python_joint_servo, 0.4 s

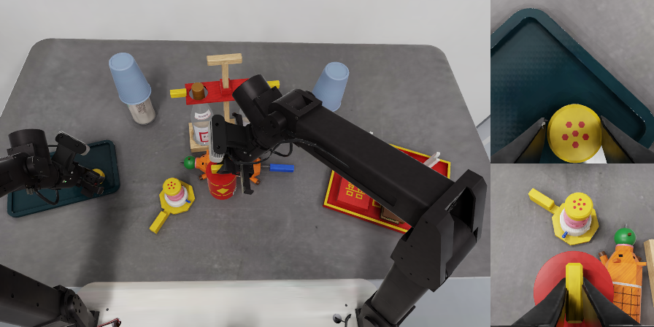R joints 38 104 90 -54 -27 -52, 289 17 164, -5 56 -83, 100 9 0, 12. L joints 18 95 47 -19 20 43, 336 348 20, 41 -22 -89, -48 -88 0, 43. Camera -2 -12 747, 46 -3 -89, -1 -100 3
right.servo_j([0.663, 1.811, 1.571, -0.935, -0.470, -0.916])
right.gripper.move(0.012)
left.servo_j([0.316, 1.661, 0.813, -0.330, 0.342, 0.757])
left.gripper.move(0.043)

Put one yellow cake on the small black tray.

right.gripper.move(0.000)
left.servo_j([0.317, 1.669, 0.813, -0.326, 0.352, 0.758])
left.gripper.move(0.000)
